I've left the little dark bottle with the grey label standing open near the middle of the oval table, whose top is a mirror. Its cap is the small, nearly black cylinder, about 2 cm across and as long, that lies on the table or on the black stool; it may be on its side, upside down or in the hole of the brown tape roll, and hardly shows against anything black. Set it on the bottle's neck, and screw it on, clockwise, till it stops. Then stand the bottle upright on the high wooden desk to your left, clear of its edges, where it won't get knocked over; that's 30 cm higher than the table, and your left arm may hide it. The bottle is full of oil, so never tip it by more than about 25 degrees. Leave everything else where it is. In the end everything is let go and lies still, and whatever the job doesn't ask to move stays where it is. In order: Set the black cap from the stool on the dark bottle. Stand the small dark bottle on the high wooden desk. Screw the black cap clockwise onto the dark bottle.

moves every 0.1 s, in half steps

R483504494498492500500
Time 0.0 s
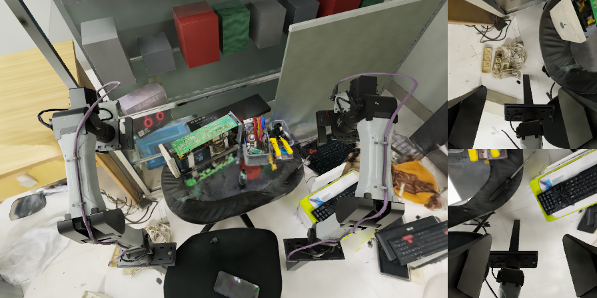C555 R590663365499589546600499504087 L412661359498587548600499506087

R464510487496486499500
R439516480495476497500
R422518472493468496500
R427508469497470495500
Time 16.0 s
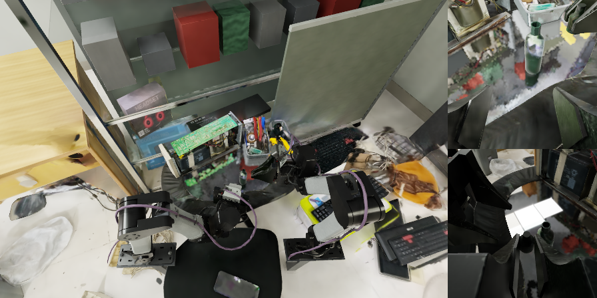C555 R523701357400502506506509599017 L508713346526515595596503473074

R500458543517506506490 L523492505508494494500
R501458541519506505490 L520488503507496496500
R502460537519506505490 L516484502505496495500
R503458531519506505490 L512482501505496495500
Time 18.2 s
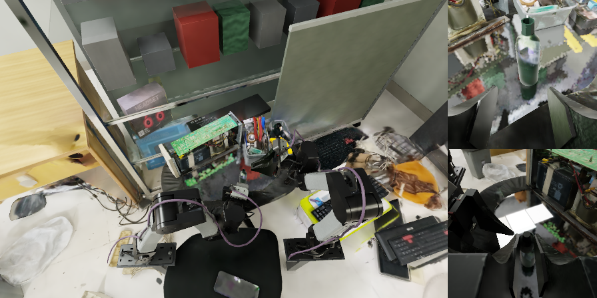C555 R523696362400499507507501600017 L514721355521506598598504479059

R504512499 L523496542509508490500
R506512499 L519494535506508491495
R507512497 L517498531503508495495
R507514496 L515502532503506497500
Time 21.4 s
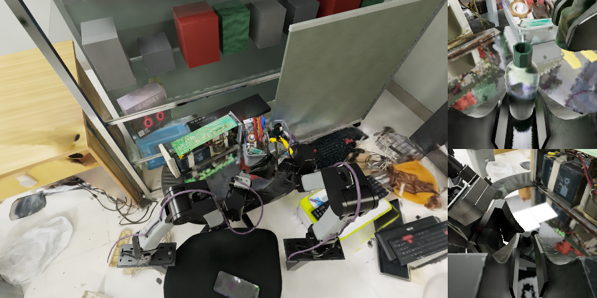C555 R521700360400500505505503600017 L519723366525502597597501475029

R475488521504508501490
R478486526504508501490
R476484525506508501490
R475484527506508501490
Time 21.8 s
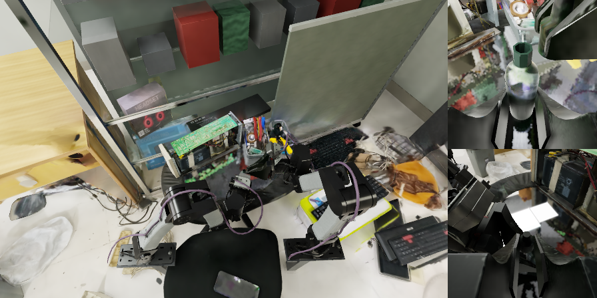C555 R518701360400500505505504600017 L519723366525502597597501475029

R478486526506508501490
R482490527506506501490
R488488526508506502490
R490484524508506502490
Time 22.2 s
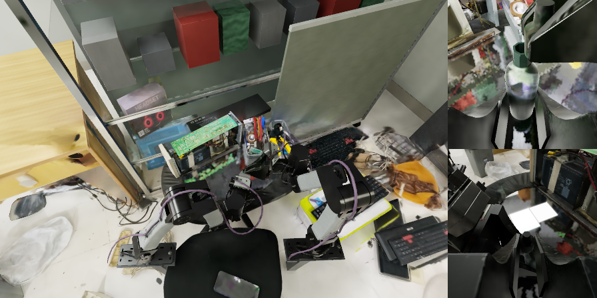C555 R517701361400500506506504600017 L519723366525502597597501475029

R491484521506506501490
R491484521506506501490
R492484519506506501490
R492484519506506501490
R492486517506504501490
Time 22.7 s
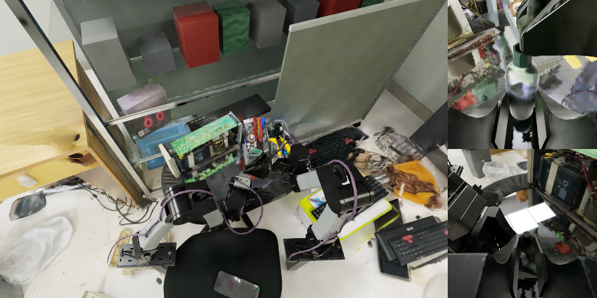C555 R516701362400500507507503600017 L519723366525502597597501475029

R495490513
R499494506
hold
hold
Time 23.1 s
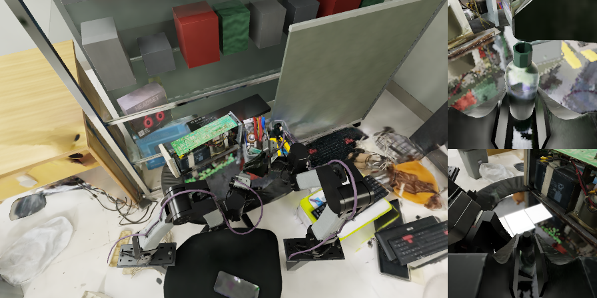C555 R516700364400499509509501600017 L519723366525502597597501475029

hold
R498502500
R498506500
R498508500
R498510500
R498510500
R498510500
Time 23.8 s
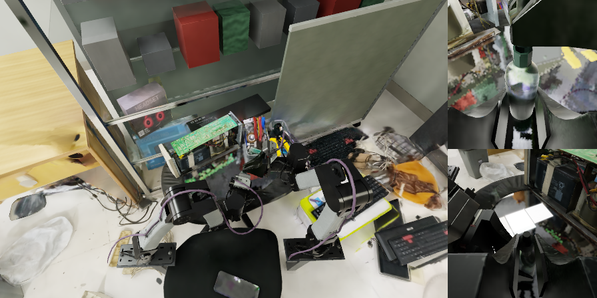C555 R516701364400500508508502600017 L519723366525502597597501475029

R500512498
R500512498
R500512498
R501514496
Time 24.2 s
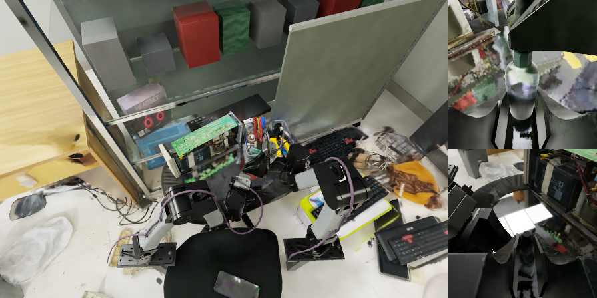C555 R515702364400499508508501600017 L519723366525502597597501475029

R501518496
R501520494
R503524495
R503528495
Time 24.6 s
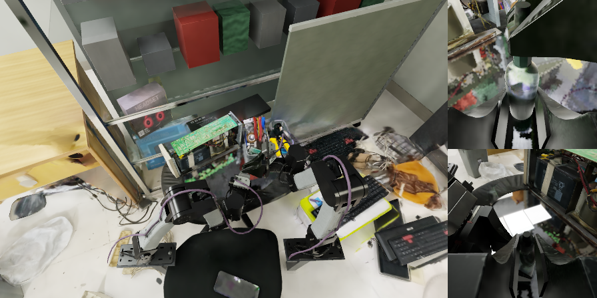C555 R515703364400499508508499600017 L518723366524502597597501476029

R506530493
R506528493 L503500497
R506520493
R508516494
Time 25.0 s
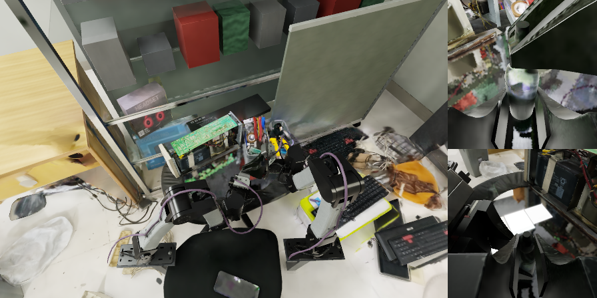C555 R515705364400499507507499600017 L518723366524502597597501476029

R508516494
R508516494
R508516494
R508516494
